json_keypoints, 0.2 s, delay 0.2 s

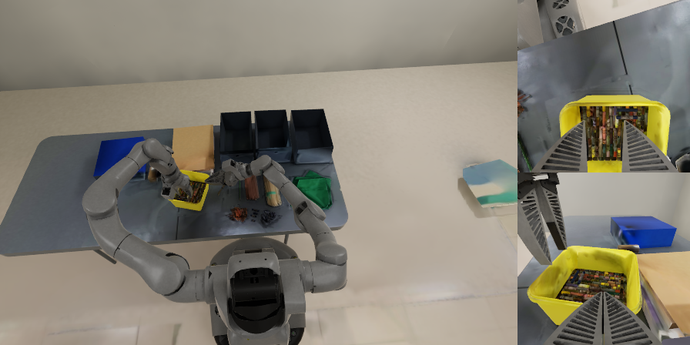R 592 211 124, 8 89 -45, 100 -9 1, 0. L 510 312 154, 11 -4 -99, 27 96 -1, 47. Camera -184 -6 1325, 56 -3 -83, -7 -100 -1
{"right": {"points": [582.4, 104.6, 178.3, 582.3, 212.1, 124.2, 602.2, 210.4, 124.3]}, "left": {"points": [496.9, 316.0, 272.9, 518.6, 343.9, 153.4, 500.7, 279.2, 153.9]}}

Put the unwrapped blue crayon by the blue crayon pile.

{"right": {"points": [582.3, 104.5, 178.4, 582.2, 212.1, 124.2, 602.1, 210.3, 124.4]}, "left": {"points": [526.0, 354.6, 248.2, 537.4, 387.2, 128.3, 520.1, 320.7, 128.2]}}
